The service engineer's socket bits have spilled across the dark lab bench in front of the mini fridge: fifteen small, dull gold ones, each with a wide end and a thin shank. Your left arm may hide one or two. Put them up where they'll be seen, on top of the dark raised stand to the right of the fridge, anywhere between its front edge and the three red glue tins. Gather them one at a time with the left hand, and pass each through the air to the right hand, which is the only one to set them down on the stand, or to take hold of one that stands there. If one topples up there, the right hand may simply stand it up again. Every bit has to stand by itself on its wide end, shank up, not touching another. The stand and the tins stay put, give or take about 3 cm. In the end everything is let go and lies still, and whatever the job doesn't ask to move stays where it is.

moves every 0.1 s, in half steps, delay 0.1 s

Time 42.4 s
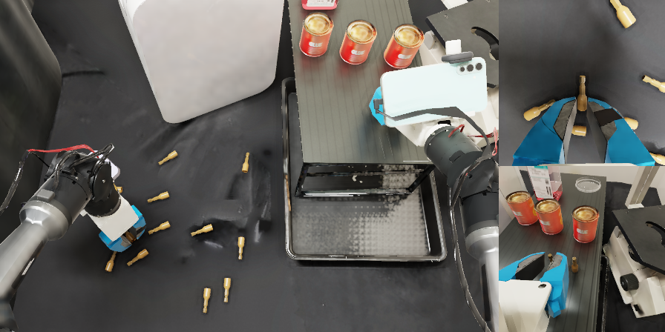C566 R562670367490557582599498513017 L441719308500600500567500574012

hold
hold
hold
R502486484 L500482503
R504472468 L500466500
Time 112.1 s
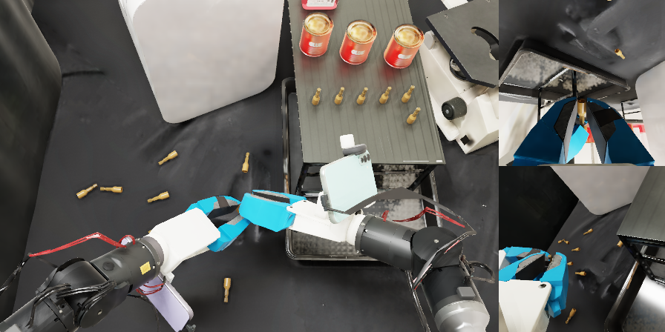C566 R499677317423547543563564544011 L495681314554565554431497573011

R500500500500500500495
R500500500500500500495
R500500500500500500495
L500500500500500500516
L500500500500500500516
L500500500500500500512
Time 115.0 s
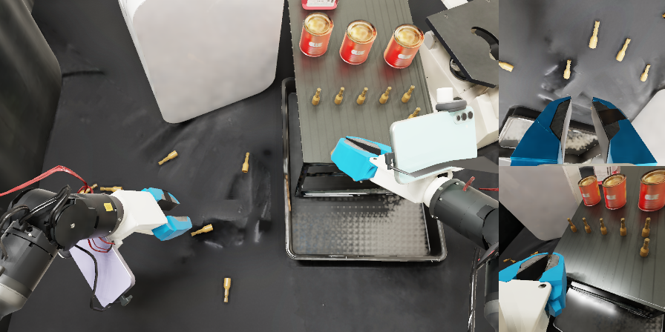C566 R539664338456557569590531531005 L468691315529591530442492581025

R577494547511514478495 L462546497483508517500
R578496550511516478495 L460550497483508520500
R574496548509514477495 L460548497483510520500
R557496537509512482495 L469536495485508516500
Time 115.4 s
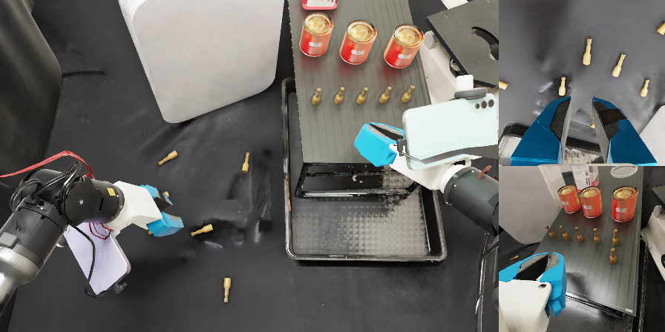C566 R550664345466558574594522526005 L463698317523595523444493583025

R548498533509510482495 L473532493485508514500
R542498531507510483495 L477530491485506514500
R539500529507510483495 L478530489485506514500
R533498527506508485495 L480526487488506513500
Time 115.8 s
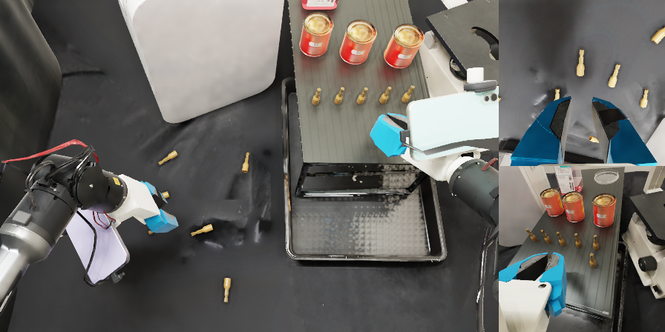C566 R557665349476559577597513521005 L460702318518597518447494585025

R526496522507508488495 L482522487489506512500
R520500520506508489495 L487520488489506512500
R517500520507508488495 L488522486486506512500
R516506519505510486495 L491522486486508512500
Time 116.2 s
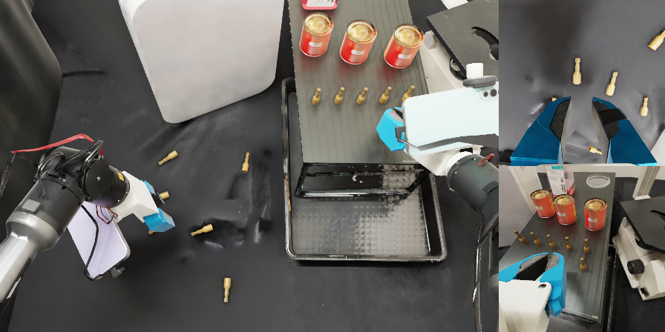C566 R561665352482558579598506518005 L459705319515598515448495586025

R516510519505510486495 L489522484486508512500
R514506515504508491495 L490518483487506510500
R513502510503506492495 L492514484488504509500
R508500506 L493508482492504507500
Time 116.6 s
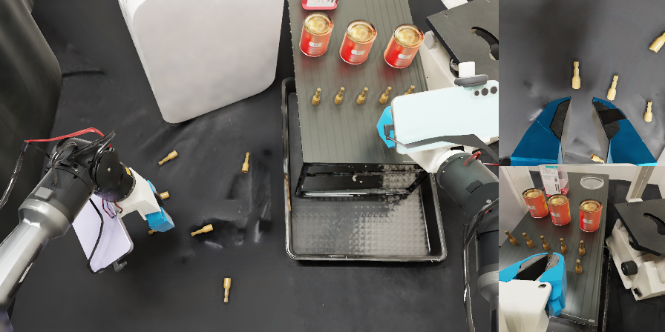C566 R562666354488558581599501514005 L458707319511599511451496587025

R506498505 L493506482494502505500
R506498505 L493506482494502505500
R506498505 L493506482494502505500
R505498504 L495506486495502504500
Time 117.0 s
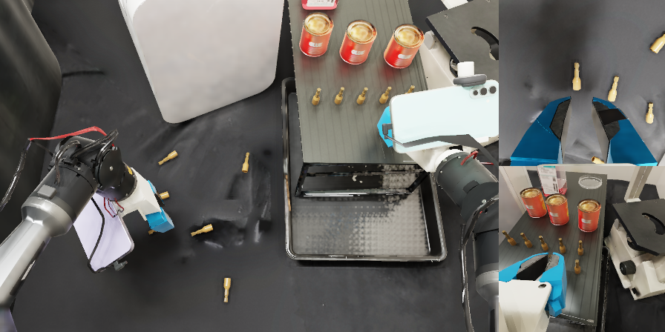C566 R562666355490558581599500513005 L458708318510599510451497587025

L497504490
L498504496
hold
hold
